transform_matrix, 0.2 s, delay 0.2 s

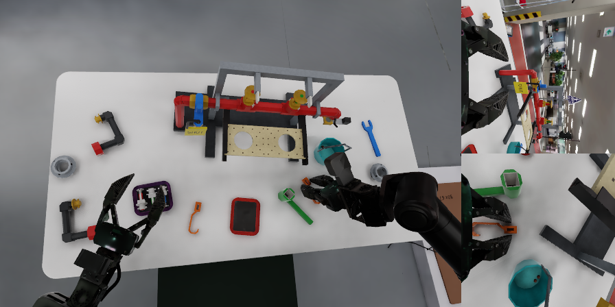R 412 -203 14, 35 15 -92, 47 -88 3, 28. L 419 268 180, 90 -43 -10, -44 -90 -1, 65. Camera 306 191 850, 24 -17 -95, -7 -98 16
right matrix: 0.811 0.465 0.355 0.412 0.441 -0.884 0.151 -0.203 0.384 0.034 -0.923 0.014; gripper: 0.028
left matrix: 0.092 -0.435 0.896 0.419 -0.051 -0.900 -0.432 0.268 0.994 -0.006 -0.105 0.180; gripper: 0.065

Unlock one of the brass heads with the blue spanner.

right matrix: 0.803 0.450 0.392 0.405 0.423 -0.892 0.157 -0.222 0.420 0.040 -0.906 0.055; gripper: 0.029
left matrix: 0.091 -0.436 0.895 0.419 -0.052 -0.900 -0.433 0.268 0.994 -0.007 -0.105 0.180
